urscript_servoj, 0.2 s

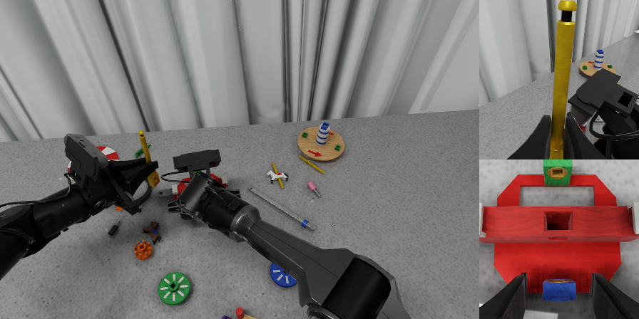R joints 43 122 -109 -20 58 41, 428 4 32, 49 6 -87, 13 -99 0, 47. L joints -9 91 -62 76 -41 -64, 422 100 178, 65 -73 -19, -75 -66 -1, 8. Camera 2 -30 654, 66 -7 -75, -10 -99 0
servoj([0.7580, 2.1257, -1.8983, -0.3416, 1.0150, 0.7101]) # right
rq_move(136) # right
servoj([-0.1500, 1.5828, -1.0806, 1.3185, -0.7221, -1.1242]) # left
rq_move(234) # left

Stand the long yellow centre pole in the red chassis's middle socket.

servoj([0.7568, 2.1285, -1.8948, -0.3415, 1.0126, 0.7104]) # right
rq_move(138) # right
rq_move(255) # left
